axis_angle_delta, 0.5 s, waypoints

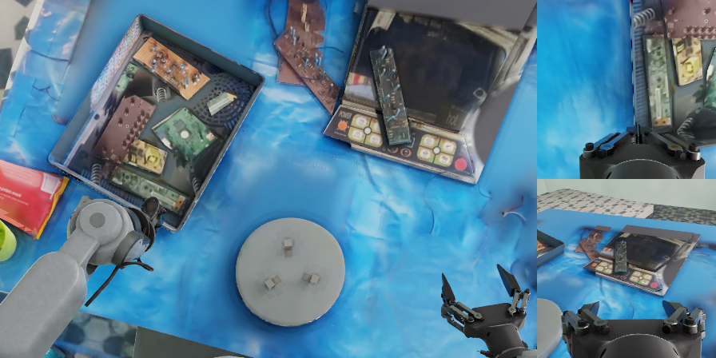R 297 -320 207, 78 24 -58, 28 -96 -2, 89. L 347 205 42, 24 -11 -96, 88 -39 26, 4. Camera 115 -20 1451, 23 3 -97, 11 -99 0

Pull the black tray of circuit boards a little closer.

left position: -1.7 0.5 -0.2; rotation: 0.05 0.26 -0.96 2.4; gripper: 0.0
